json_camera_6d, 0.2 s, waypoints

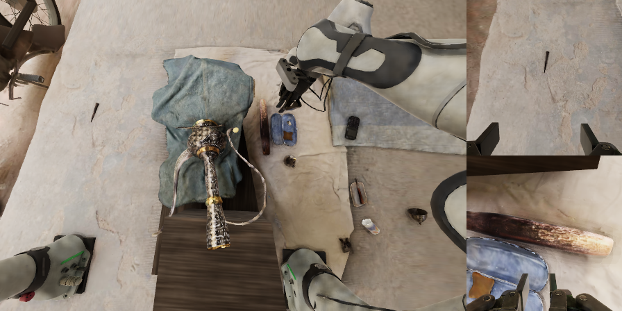R 207 -208 660, -27 43 86, -25 -89 37, 26. L -711 -24 323, 5 -29 96, 100 3 -4, 88. Camera 685, -2 -20 -98
{"right": {"position": [0.207, -0.208, 0.660], "rotation": [-0.929, 0.118, -0.352, -0.253, -0.894, 0.369], "gripper": 0.026}, "left": {"position": [-0.711, -0.024, 0.323], "rotation": [0.018, -0.958, -0.287, 0.999, 0.030, -0.040], "gripper": 0.088}}

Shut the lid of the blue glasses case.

{"right": {"position": [0.206, -0.213, 0.665], "rotation": [-0.930, 0.119, -0.347, -0.249, -0.899, 0.361], "gripper": 0.026}, "left": {"position": [-0.711, -0.024, 0.323], "rotation": [0.018, -0.958, -0.287, 0.999, 0.030, -0.040], "gripper": 0.088}}
